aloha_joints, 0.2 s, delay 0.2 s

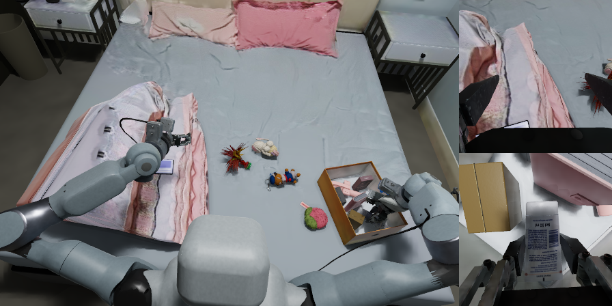R joints -86 -41 7 84 64 1 -55, 380 -557 46, 7 12 -99, 87 -48 0, 45. L joints 112 21 -100 -123 -139 30 -56, 551 226 286, 82 -8 -57, -11 -99 -1, 101. Camera -95 -9 1115, 56 3 -83, 8 -100 2
[1.953, 0.362, -1.743, -2.155, -2.425, 0.523, -0.979, 1.00, -1.495, -0.717, 0.124, 1.466, 1.120, 0.017, -0.967, 0.44]

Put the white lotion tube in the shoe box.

[1.953, 0.362, -1.743, -2.155, -2.425, 0.523, -0.979, 1.00, -1.533, -0.696, 0.140, 1.466, 1.112, 0.018, -0.931, 0.00]
